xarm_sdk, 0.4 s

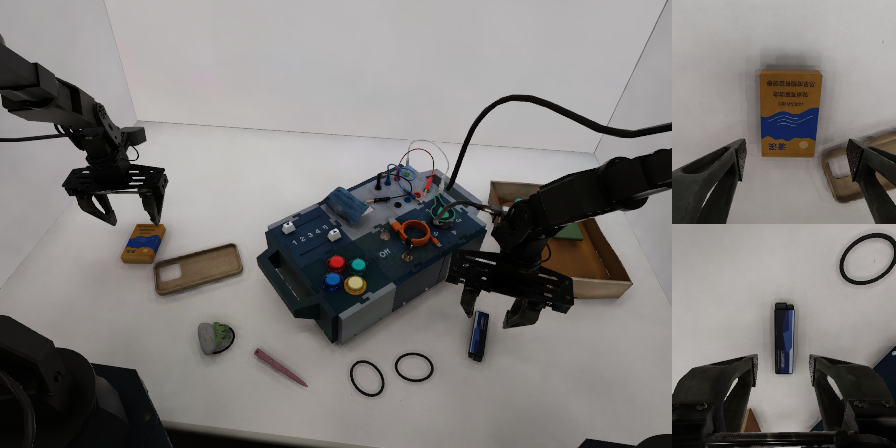R 248 -185 61, 0 0 -100, 21 98 0, 44. L 355 411 73, 1 0 -100, 11 -99 0, 69. Camera -95 -9 586, 68 10 -72, 14 -99 0
right.set_servo_cartesian([248.5, -184.8, 61.3, -179.9, -0.1, 167.7])
right.set_gripper_position(529)
left.set_servo_cartesian([354.7, 410.9, 72.9, -180.0, -0.6, 6.4])
left.set_gripper_position(837)

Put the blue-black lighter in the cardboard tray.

right.set_servo_cartesian([248.2, -184.9, 61.3, -179.9, -0.2, 167.8])
right.set_gripper_position(542)
left.set_servo_cartesian([352.6, 412.2, 66.6, -180.3, 0.2, 6.8])
left.set_gripper_position(850)
